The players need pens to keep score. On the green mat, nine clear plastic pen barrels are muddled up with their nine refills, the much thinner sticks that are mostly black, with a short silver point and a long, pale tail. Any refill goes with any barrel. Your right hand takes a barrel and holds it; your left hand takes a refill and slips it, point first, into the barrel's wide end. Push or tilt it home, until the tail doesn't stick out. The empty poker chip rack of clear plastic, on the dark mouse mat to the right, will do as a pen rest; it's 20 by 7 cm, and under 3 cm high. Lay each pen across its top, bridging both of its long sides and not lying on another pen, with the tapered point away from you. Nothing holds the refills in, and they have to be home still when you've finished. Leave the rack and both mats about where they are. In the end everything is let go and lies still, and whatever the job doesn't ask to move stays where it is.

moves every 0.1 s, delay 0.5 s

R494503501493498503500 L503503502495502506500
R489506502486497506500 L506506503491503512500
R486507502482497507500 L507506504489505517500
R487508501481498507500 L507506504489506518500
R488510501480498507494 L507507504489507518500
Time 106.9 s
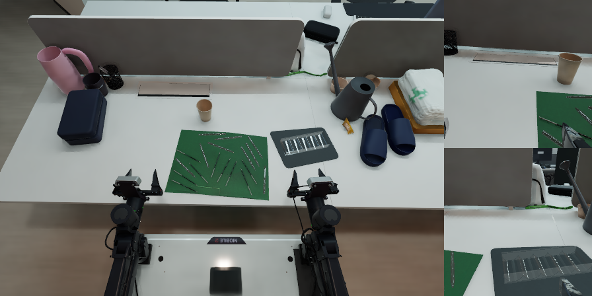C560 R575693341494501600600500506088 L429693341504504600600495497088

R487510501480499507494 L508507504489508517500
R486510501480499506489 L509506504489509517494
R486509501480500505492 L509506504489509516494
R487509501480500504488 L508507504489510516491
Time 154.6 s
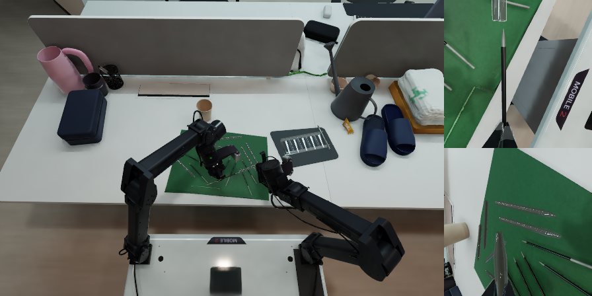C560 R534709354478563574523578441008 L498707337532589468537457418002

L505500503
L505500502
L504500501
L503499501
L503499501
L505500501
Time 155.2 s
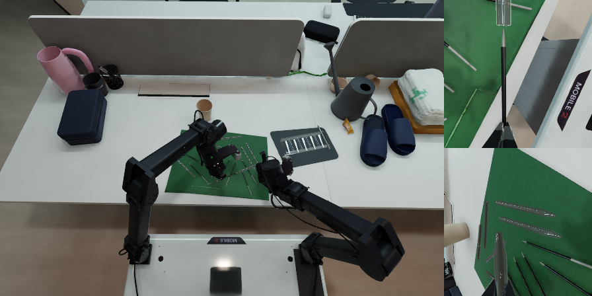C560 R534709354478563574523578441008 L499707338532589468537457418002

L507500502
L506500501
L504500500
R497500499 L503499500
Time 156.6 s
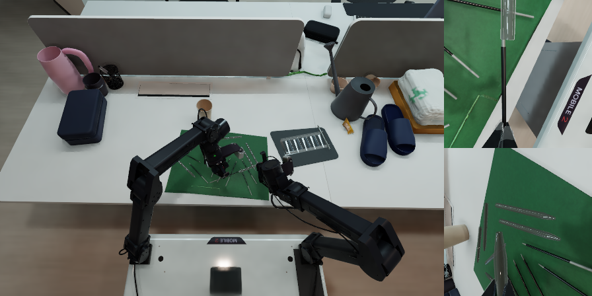C560 R535709354479563575523577441008 L501707339531589468538457418002

L502499500
L502499500
L502500500
L502500500
L502499500
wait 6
L498500499
L495499498
L491498496
L487497495
R502499500 L483498493
R504499501 L482498493
R507500502501503498494 L482499495500499503499
R510501503501504497494 L482501495499499505499
R509501502501503497494 L483501495499499505499
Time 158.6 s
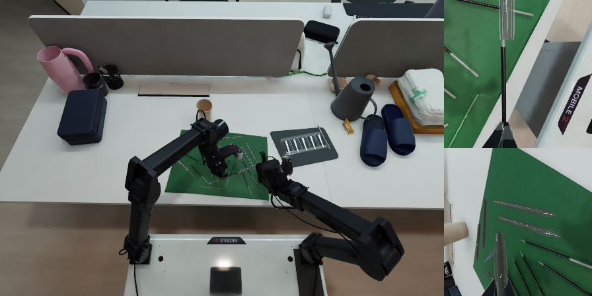C560 R533709354477563574523577441007 L500708338532589468537457418002

R506501501 L487502498499499505499
R503502500 L491502500499499506499
R502502499 L492502500499499506499
R501502499 L492503501499499506499
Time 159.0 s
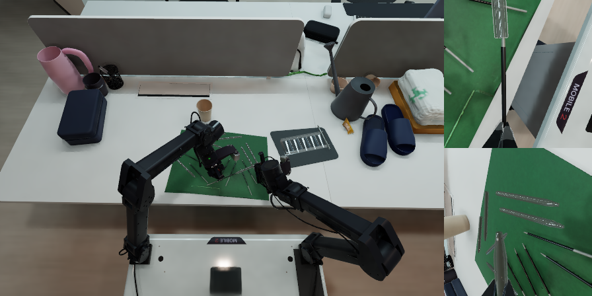C560 R532709354474563574523578442008 L498707337536588469535456417002

L493504501498499507499
L494504501498499507499
L491505499498499507499
L488504497498499507499
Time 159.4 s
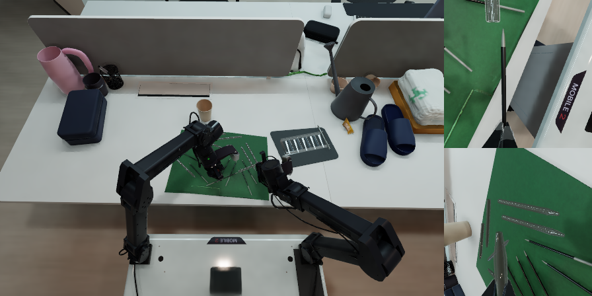C560 R534709355477562575523578442008 L499706337537588469535456417002

L487504498498499507499
L486504498498499507499
L486504498498499507499
L487504498498499507499
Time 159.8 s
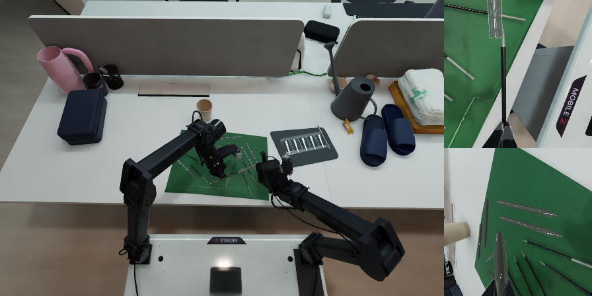C560 R534709354477563575523578442008 L501706338537588469534456417002

L489504500499499506499
L493503500500499504499
L496501500
L498500500
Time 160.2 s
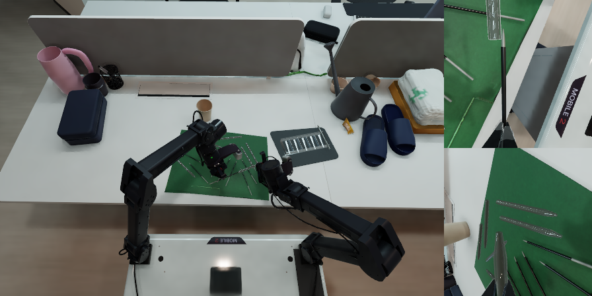C560 R534709354477563575523578442008 L501706338537588469534456417002

hold
hold
hold
hold
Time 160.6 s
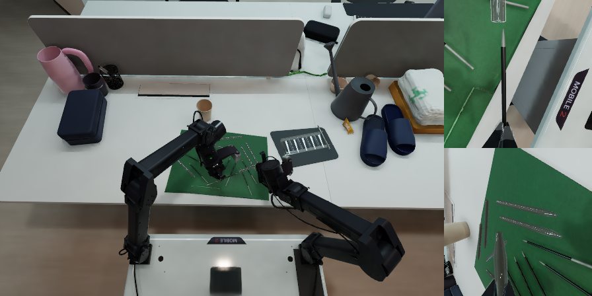C560 R534709354477563575523578442008 L498707337532589468537457418002

L501500501
L503500502
L505500503
L506501503
L505501502
L504500502
L504500501
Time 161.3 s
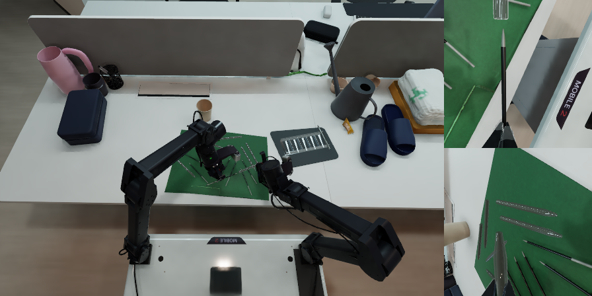C560 R534709354477563575523578442008 L498707337532589468538457418002

L504501501
L506501501
L508501502
L506501501
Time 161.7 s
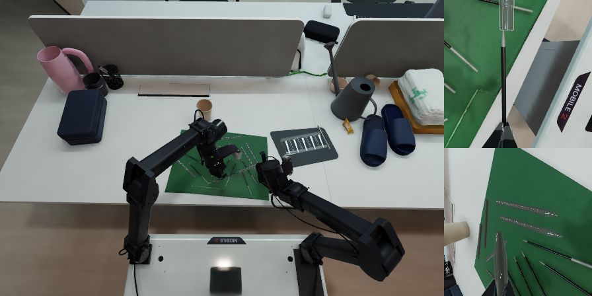C560 R534709354477563575523578442008 L499707338532589468538457418002

L504501500
L503500500
L503500500
L503500500
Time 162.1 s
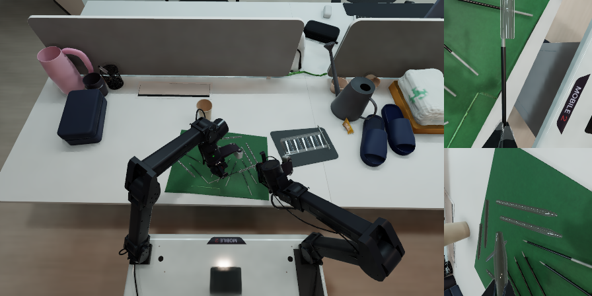C560 R534709354478563575523578442008 L501707339532589468538457418002

L504500501
L504500501
L503500500
L503500500
L503500500
L503500501
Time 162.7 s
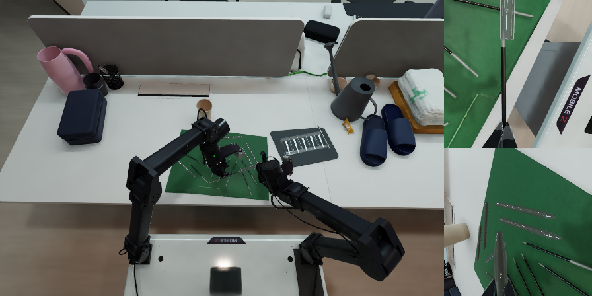C560 R534709354478563575523578442008 L501707339531589468539457418002

L502500501
L502500500
L502500500
L502500500
R498499500 L502499500
L502499500
R498499500
hold
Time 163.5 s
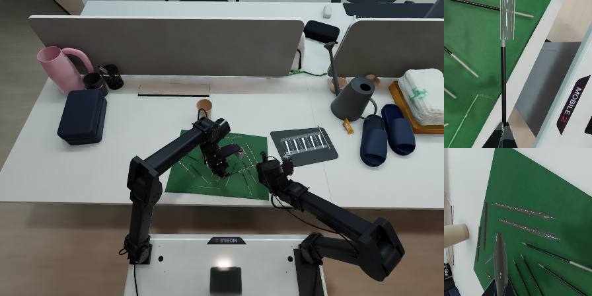C560 R535709354479563575523578441007 L501707339531590468539457418002

R498499500
hold
hold
R498499499
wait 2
L498499499
L495499497
L490499496
L487498496
R502499502 L483498495
R505500502 L481498494
R507501502500504498494 L483499495
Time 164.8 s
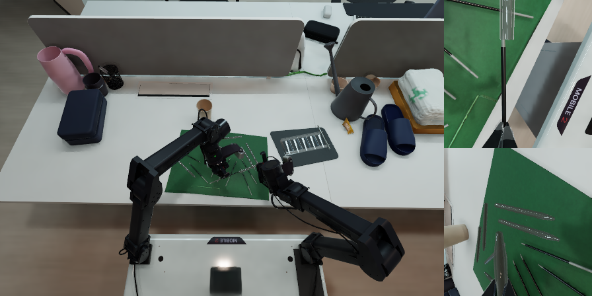C560 R534709354478563574524577441007 L501708339531589468538457418002

R510502503500505497494 L483500496500499504499
R510503502500504496494 L482502496500499505499
R508503501500503497494 L486501498499499506499
R505503500 L490502500499499506499
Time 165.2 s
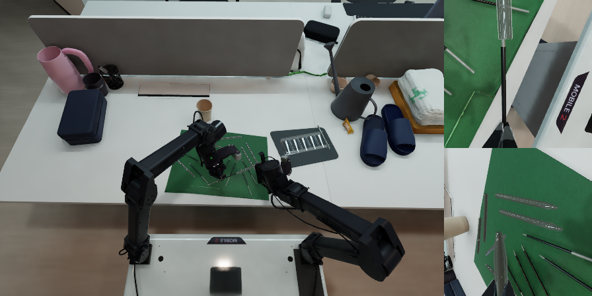C560 R532709354474563573523578442008 L499707337534588468537456418002

R503502500 L491502501499499506499
R502502500 L492504501498499507499
R501502500 L493504501498499507499
L493504500498499507499
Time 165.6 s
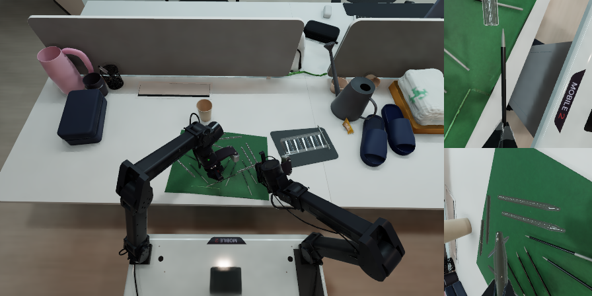C560 R533708354476562574522578442008 L498706336537588468535456417002

L490504498498499507499
L487504498498499507499
L486504498498498507499
L486503498498498507499
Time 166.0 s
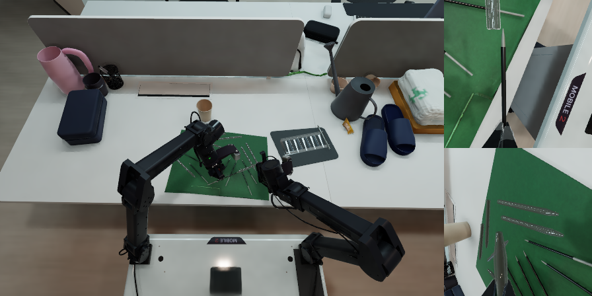C560 R534709354477562575522578442008 L500706337537587469534456417002

L486503498499498507499
L486504498499499507499
L489503499500499506499
L493502500500500504499
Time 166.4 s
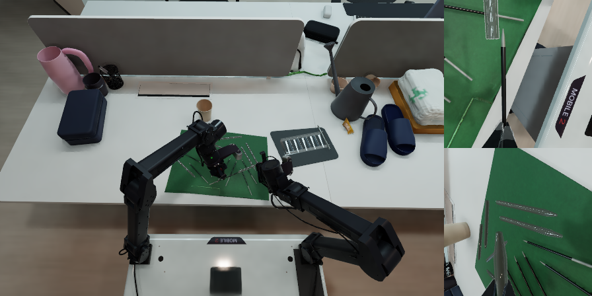C560 R534709354477563575523578441008 L501706338537587469534456417002

L495501500
L497500500
hold
hold
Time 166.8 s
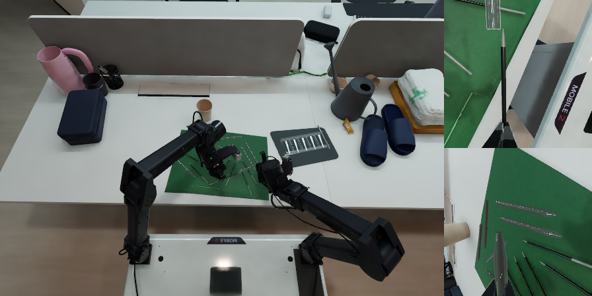C560 R534709354477563575523578441008 L500706337535588468536456418002

hold
L503500502
L505500503
L506501504
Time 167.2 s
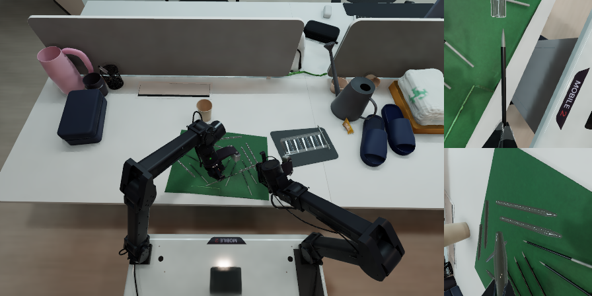C560 R534709354477563575523578441008 L498707337532589468537457418002

L506502503
L505501502
L505501501
L504501501
L504502501
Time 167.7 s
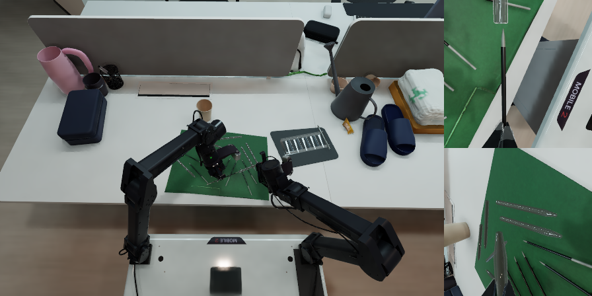C560 R534709354477563575523578441008 L499706338532589468537457417002

L505502501
L507502502
L506501501
R498500499 L504501500
